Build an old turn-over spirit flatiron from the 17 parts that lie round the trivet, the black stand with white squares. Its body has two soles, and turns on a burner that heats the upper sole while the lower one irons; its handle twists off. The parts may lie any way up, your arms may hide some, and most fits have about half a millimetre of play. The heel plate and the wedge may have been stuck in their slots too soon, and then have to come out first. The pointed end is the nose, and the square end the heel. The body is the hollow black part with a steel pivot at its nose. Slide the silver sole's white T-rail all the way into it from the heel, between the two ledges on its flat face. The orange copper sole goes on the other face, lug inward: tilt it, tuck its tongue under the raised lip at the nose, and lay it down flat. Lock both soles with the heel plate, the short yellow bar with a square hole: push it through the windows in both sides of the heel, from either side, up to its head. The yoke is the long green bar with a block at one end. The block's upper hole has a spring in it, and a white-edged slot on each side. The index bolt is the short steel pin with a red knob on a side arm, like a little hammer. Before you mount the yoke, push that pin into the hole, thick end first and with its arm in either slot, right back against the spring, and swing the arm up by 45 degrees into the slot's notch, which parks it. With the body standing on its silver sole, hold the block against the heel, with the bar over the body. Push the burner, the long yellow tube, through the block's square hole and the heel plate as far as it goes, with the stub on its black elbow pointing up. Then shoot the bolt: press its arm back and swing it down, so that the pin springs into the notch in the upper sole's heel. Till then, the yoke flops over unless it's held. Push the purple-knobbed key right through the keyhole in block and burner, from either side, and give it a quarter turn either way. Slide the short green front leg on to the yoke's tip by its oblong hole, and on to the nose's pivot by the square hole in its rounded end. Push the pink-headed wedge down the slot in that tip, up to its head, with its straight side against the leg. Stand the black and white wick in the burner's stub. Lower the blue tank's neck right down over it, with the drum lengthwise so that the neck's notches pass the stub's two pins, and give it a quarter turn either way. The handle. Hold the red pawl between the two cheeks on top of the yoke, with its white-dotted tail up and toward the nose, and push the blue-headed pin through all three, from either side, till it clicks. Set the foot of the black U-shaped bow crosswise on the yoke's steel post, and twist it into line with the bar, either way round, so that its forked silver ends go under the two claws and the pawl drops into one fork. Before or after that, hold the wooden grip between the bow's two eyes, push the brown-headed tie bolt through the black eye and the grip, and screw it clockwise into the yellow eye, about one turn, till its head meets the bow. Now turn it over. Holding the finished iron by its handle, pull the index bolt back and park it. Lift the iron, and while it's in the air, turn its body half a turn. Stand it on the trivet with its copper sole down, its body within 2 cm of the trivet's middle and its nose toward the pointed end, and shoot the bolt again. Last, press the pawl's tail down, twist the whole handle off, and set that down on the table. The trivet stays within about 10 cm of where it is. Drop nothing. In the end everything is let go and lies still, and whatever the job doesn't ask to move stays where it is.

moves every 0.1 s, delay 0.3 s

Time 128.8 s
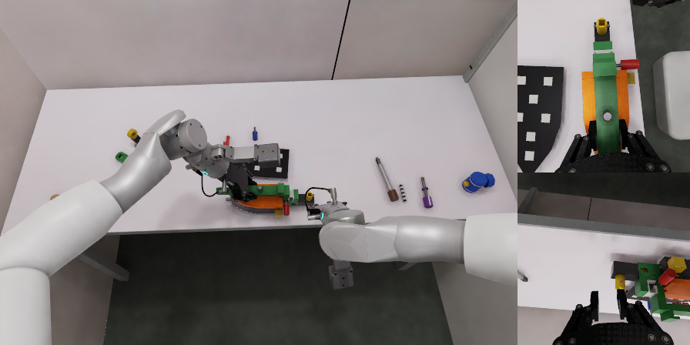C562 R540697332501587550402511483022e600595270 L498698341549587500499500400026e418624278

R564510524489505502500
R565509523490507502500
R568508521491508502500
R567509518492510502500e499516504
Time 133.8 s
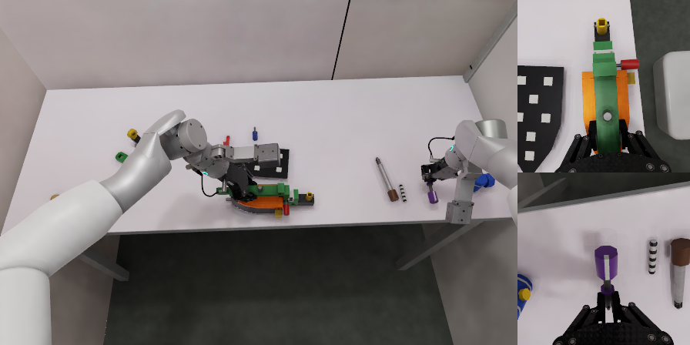C562 R609709355499598517400498506007e600610271 L498698341549587500499500400026e418624278

R443480503503502525494 L495489499
R442479503503501525494 L489479499
R443479502502500524494 L489469503505504499500
R442478501502500523494 L492465506510507498500
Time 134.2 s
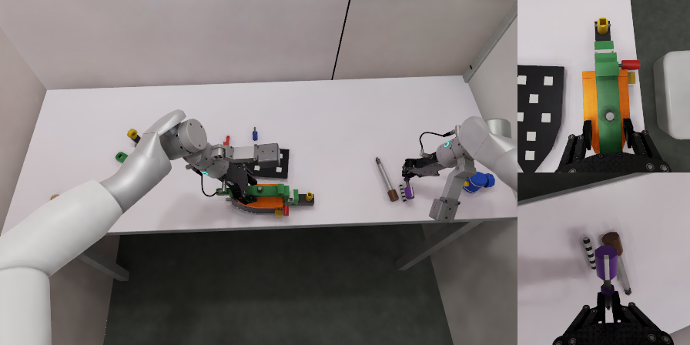C562 R591703357471593522405469508007e603609269 L498698340549587500499500400039e417623278

R442477501502500522494 L493463509519511499500
R442477500502499522494 L493462511526514500500
R443477500502499522494 L494462509529517501500
R442477499502499521494 L494463509531518502500
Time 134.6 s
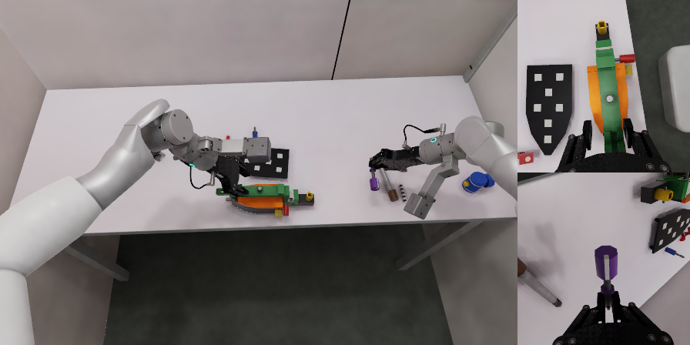C562 R566693358441577526422438507007e605611268 L493687342550587506493511401039e411618276

R442476498501499521494 L496465505531518503500
R442475498501499521494 L498467502530518503500
R442475498501500520494 L503470496529520503500
R442475497500499520494 L505472493528520504500
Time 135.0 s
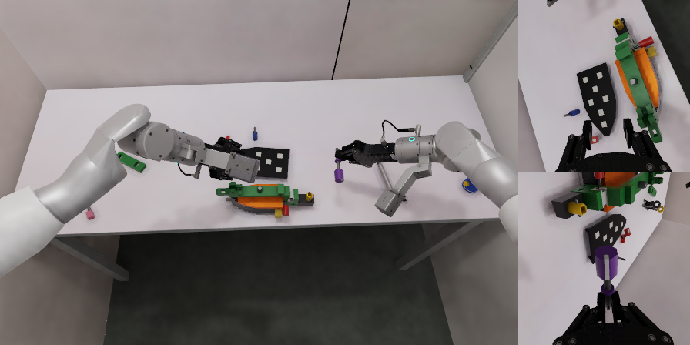C562 R543683359420553528446416504007e604614268 L490672348552579531470552420039e400613269

R444475496500499519494 L510481488525521507500
R447476497500500518494 L513488486523522508500
R455480496500500515494 L515496486518519508500
R462484496500500513494 L513501488513515508500
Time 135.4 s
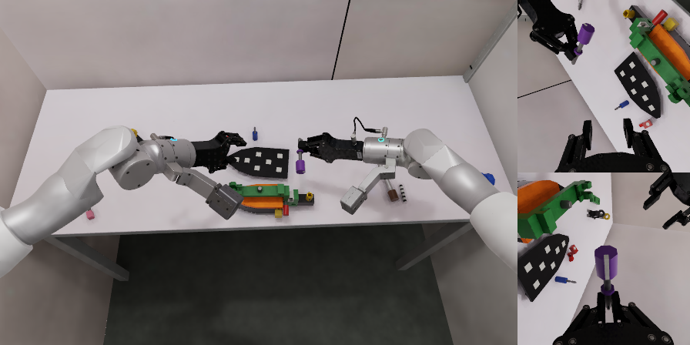C562 R519671359408527528473404502007e600619271 L491661347560565547448576461039e392611263

R473488498500501509494 L512501490509512506500
R480491498500500506494 L509501493506509504500
R490495498500500503494 L505500496503504502500
R497499499 L502499498
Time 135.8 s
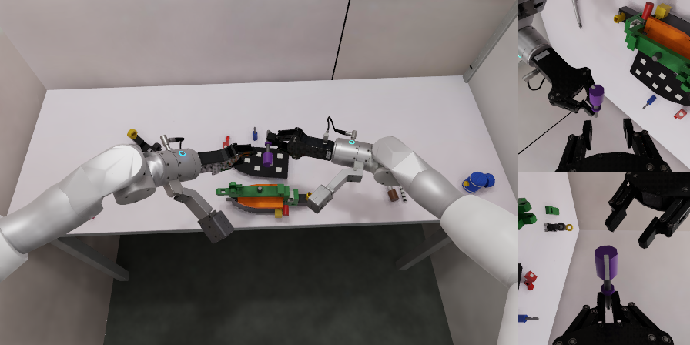C562 R503663359405507530493400501007e595624273 L496659343564561546433574495039e391610261

L501499499
hold
hold
L507505503
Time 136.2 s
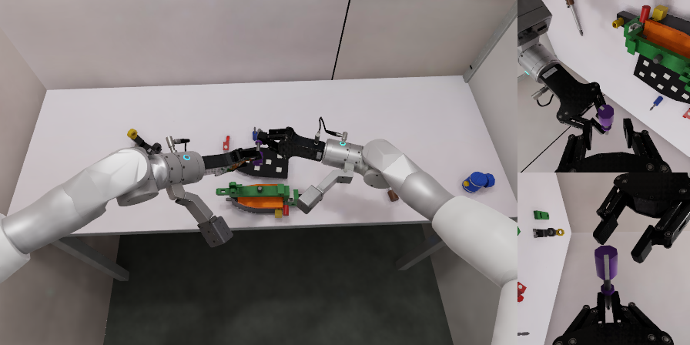C562 R499661358405503530497400501007e594625274 L498660341566561545431573502039e391610262

L513510507501500501500
L513512507
L510510506
L505506504500499500460
L502503501500499500461
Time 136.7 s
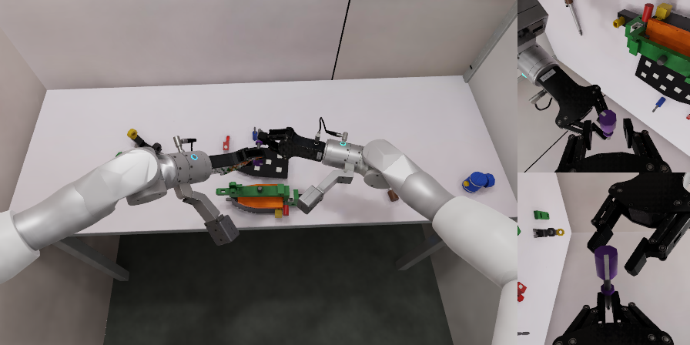C562 R499661358405503530497400501007e594625274 L501662343565561546431572503039e393610264

L500501500500500500474
L501500499500501500481
L501500499500501500481
L501501499500500500481
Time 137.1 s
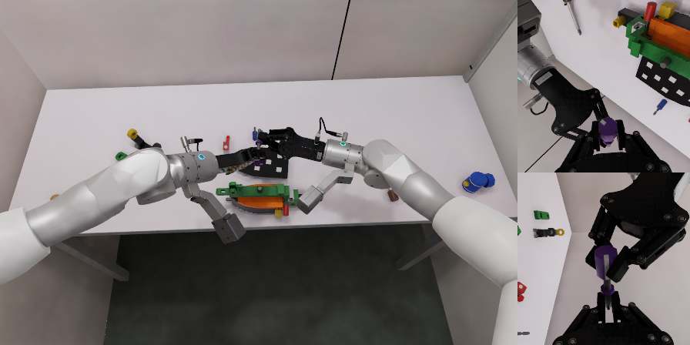C562 R499661358405503530497400501007e594625273 L503664345565560547431572502020e395611266

hold
hold
hold
hold
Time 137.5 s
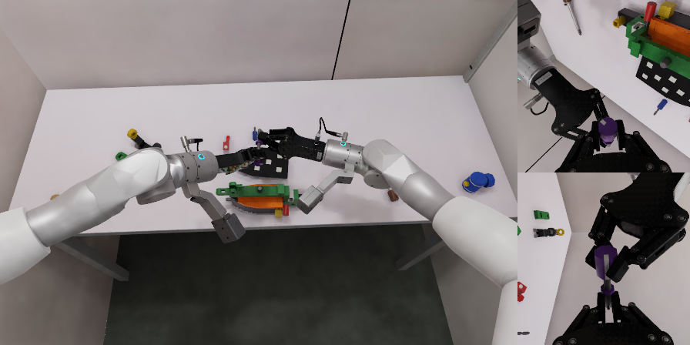C562 R499661358405503530497400501007e594625273 L503664345565560547431572502020e395611266

R500500500500500500516
R500500500500500500516
R500500500500500500512
hold
hold
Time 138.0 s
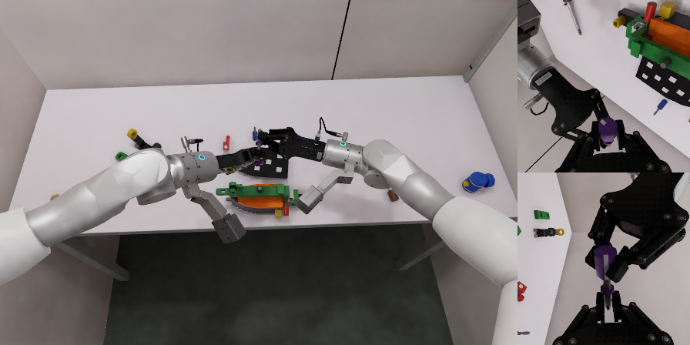C562 R499661358405503530497400501015e594625273 L503664344565560547431572502020e395611266

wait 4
R512499497
R523499493
R525500494
R520500494
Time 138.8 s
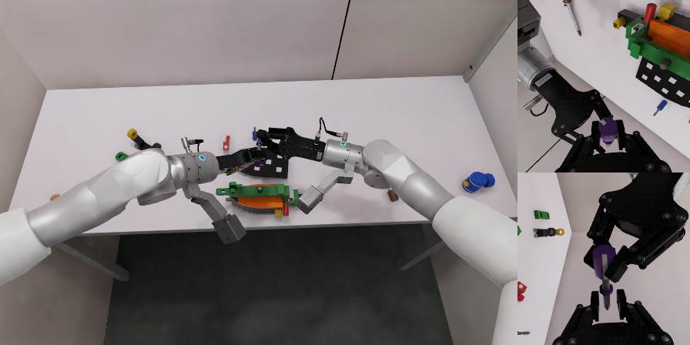C562 R500661358405503530498400502022e595625273 L503664344565560546431572502020e395611266

R510500496
R504501499
R500506511500504496521
R501511524501509492521
